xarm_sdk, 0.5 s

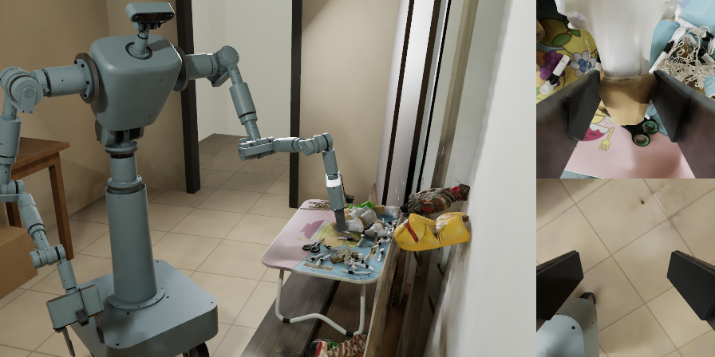R 444 -396 -203, 35 1 -94, -1 -100 -2, 88. L 766 411 85, 14 15 -98, 70 -71 -1, 49. Base. Camera 1853 -853 855, -71 61 -34, 65 76 0
right.set_servo_cartesian([443.5, -396.0, -203.2, -178.7, -20.2, -1.3])
right.set_gripper_position(846)
left.set_servo_cartesian([765.7, 411.0, 85.0, -179.5, -12.0, 44.4])
left.set_gripper_position(471)
base.move(0.0, 0.0, 0.0)

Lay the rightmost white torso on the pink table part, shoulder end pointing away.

left.set_servo_cartesian([752.4, 413.3, 85.5, -179.8, -12.3, 42.9])
left.set_gripper_position(54)
base.move(0.0, 0.0, 0.1)
